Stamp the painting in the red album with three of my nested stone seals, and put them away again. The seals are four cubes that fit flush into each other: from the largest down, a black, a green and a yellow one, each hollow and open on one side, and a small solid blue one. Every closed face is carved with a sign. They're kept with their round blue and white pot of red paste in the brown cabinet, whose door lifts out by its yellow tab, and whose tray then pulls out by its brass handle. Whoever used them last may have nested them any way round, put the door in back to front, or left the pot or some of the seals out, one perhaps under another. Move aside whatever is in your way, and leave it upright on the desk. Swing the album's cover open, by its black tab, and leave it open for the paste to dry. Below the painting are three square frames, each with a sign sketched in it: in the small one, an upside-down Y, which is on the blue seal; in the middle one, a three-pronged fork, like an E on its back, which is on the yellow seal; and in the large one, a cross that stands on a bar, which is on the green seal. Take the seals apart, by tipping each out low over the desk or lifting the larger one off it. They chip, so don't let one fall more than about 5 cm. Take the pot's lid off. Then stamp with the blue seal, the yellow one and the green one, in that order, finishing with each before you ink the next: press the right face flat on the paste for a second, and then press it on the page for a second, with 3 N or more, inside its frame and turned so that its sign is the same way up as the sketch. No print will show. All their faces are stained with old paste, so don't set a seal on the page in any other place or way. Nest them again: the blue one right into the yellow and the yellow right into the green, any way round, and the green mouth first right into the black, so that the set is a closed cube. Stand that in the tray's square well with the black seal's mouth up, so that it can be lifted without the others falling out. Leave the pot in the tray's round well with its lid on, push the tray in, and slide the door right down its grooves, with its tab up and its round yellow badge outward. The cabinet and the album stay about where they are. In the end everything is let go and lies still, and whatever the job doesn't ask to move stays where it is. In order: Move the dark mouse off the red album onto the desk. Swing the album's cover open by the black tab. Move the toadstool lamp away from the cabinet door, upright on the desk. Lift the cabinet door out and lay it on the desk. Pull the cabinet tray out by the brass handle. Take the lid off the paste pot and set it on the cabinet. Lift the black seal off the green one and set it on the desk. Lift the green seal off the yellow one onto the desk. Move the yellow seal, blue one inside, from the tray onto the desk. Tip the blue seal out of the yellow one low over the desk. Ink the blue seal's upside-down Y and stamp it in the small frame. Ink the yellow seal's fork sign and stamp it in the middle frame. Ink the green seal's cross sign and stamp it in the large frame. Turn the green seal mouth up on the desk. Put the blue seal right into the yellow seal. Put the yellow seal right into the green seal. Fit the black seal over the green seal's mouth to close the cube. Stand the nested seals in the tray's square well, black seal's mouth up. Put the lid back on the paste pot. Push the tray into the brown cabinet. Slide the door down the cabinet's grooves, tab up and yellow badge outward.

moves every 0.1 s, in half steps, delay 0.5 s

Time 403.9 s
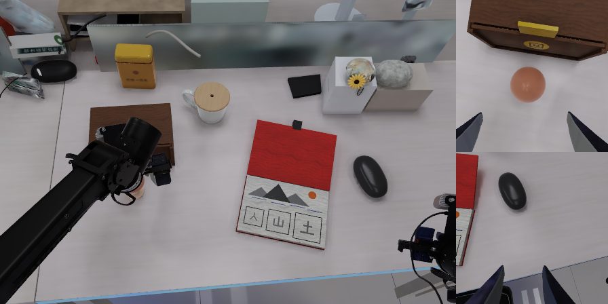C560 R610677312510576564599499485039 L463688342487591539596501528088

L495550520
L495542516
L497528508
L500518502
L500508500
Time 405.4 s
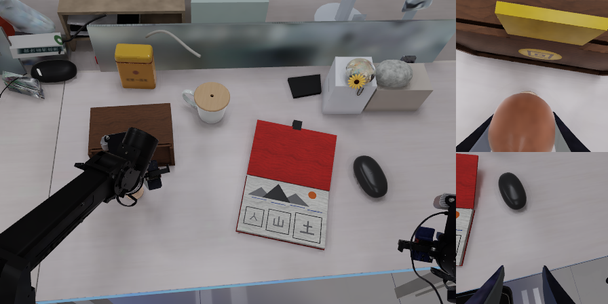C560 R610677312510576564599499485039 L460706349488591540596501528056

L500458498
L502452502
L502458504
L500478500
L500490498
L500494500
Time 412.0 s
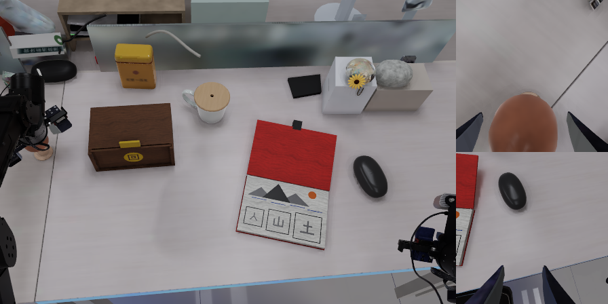C560 R610677312510576564599499485039 L402707373469591528569501572087

L513470481
L524434478
L532412476
L541414483506506504488
L545430489511510509488
L553458490519516513486
L559474490525518516492
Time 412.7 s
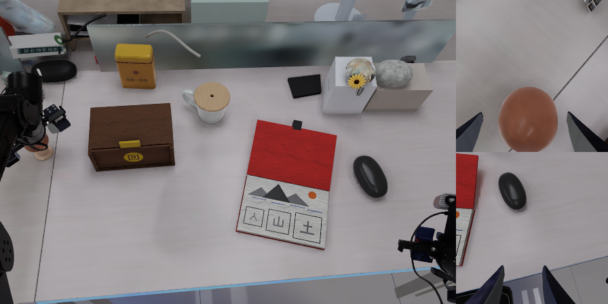C560 R610677312510576564599499485039 L403701371470591529569500572087

L561478490531520518500
L561476492533522518500
L559480490533522518500
L559484492533520518500
L561486490535520519500
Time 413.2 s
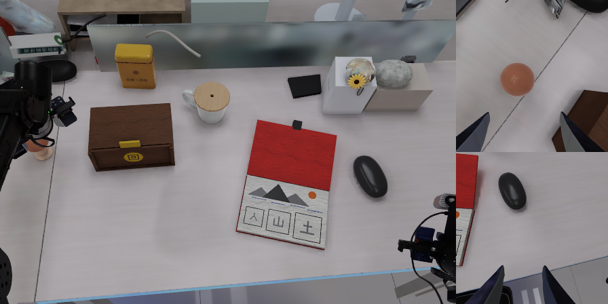C560 R610677312510576564599499485039 L415686367468585541576497565070

L561488490535520519500
L561486490535520519500
L561484490533520516500
L563486488533520516500
L563488486533520516500
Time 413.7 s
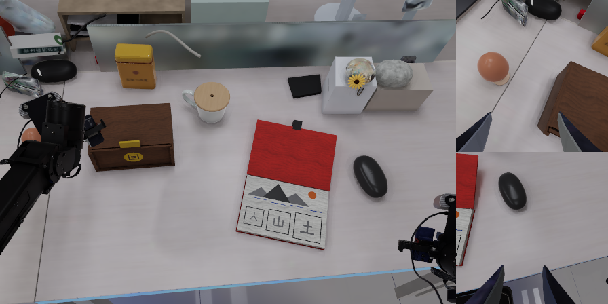C560 R610677312510576564599499485039 L430684362468568566586492550069

L563496484535520519500
L557498486533518516500
L539496493523512512500
L530500496519508509500
L527510494515508509500
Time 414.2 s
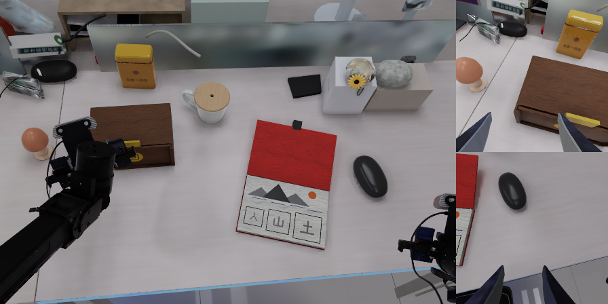C560 R610677312510576564599499485039 L444683358474549583594493534069

L529516490513508509500
L525508494514508507500
L520508495512506505500
L512506499508504505500
L512506499506502504500
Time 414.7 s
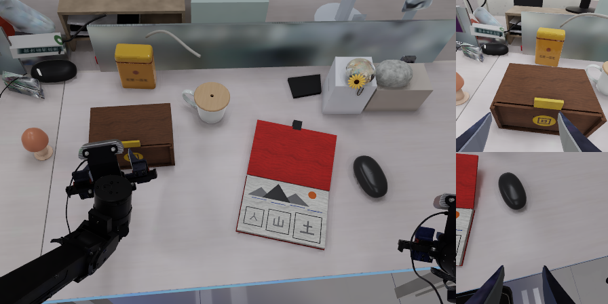C560 R610677312510576564599499485039 L455684354482529594598497520069

L512508499506502504500
L514514497506504504500
L514514495506504506500
L512508497504504504500
L508504501
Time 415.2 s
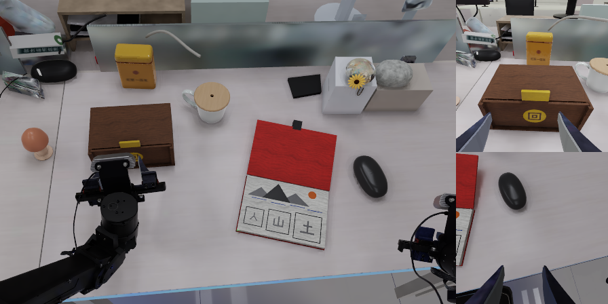C560 R610677312510576564599499485039 L459685352485521597599498515069

L502504502
L502506500
L504506500
L504506502
L502504502
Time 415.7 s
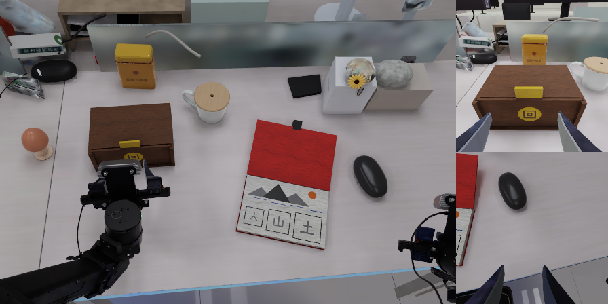C560 R610677312510576564599499485039 L461686352487517598599500513069

hold
hold
hold
L501502510
L500504522
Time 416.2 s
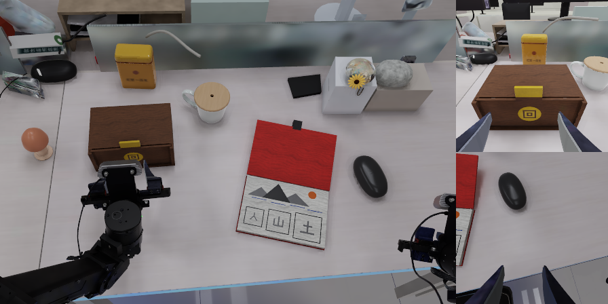C560 R610677312510576564599499485039 L461687352487518598599501513069

L497512540
L494516552
L494518554
L494514550
L493510540
